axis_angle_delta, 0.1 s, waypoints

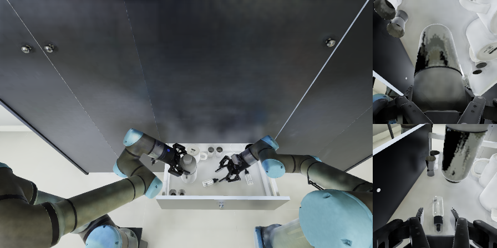R 311 -87 84, -22 70 -68, 95 31 1, 50. L 317 71 202, -6 -75 -66, 100 -9 1, 82. Camera -50 59 977, 62 3 -78, 1 -100 -3

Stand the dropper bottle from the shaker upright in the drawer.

right position: 0.2 0.2 -1.1; rotation: -0.99 -0.03 0.15 2.2; gripper: 4.5
left position: 0.2 0.4 -0.9; rotation: -0.99 -0.12 0.01 0.5; gripper: 4.3
